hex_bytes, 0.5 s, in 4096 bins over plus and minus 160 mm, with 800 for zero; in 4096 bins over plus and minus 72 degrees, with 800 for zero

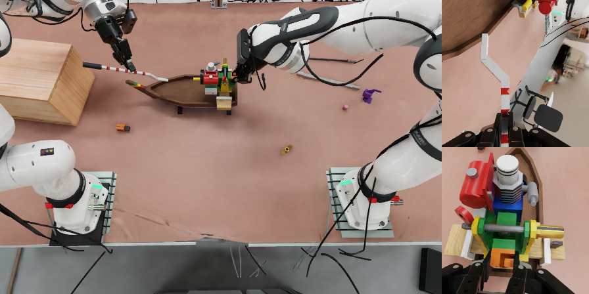R 50 860 636, -57 82 1, 1 -1 100, 29. L -318 772 607, 46 49 -74, 51 -83 -23, 12. Camera 1027, 0 93 37, 100 0 0

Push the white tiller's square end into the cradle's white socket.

800800800800800800FEE9F9765A2C628782933FFF
